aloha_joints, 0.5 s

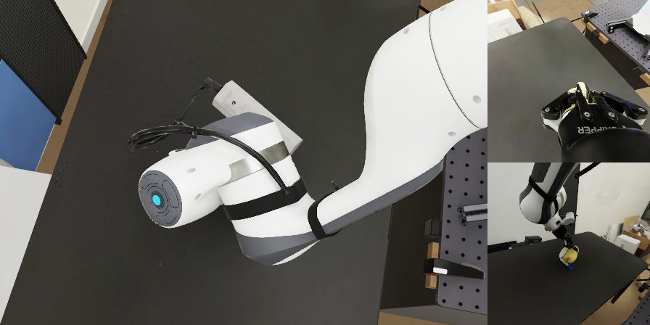R joints 26 33 -6 -101 -19 101 -27, 510 90 160, -35 -54 -77, -83 55 0, 14. Camera 511 386 989, 5 -30 -95, -99 -17 0
[0.446, 0.576, -0.099, -1.769, -0.338, 1.768, -0.476, 0.15]

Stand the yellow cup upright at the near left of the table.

[0.433, 0.428, -0.042, -1.992, -0.157, 2.015, -0.306, 0.00]
